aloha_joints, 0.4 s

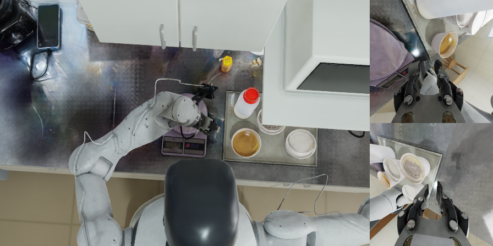R joints -51 -7 64 -78 15 -14 84, 391 -492 107, 21 41 -89, 15 -91 -38, 19. L joints 27 -77 -34 -94 8 39 -83, 347 -92 115, -14 -55 -83, -38 -74 56, 18. Camera 86 21 1624, 19 -1 -98, -5 -100 0
[0.473, -1.343, -0.594, -1.637, 0.141, 0.685, -1.440, 0.15, -0.894, -0.123, 1.121, -1.363, 0.270, -0.252, 1.467, 0.16]

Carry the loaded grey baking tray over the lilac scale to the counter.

[0.413, -1.388, -0.477, -1.548, 0.095, 0.899, -1.289, 0.15, -0.999, -0.032, 1.065, -1.396, 0.393, -0.130, 1.446, 0.15]
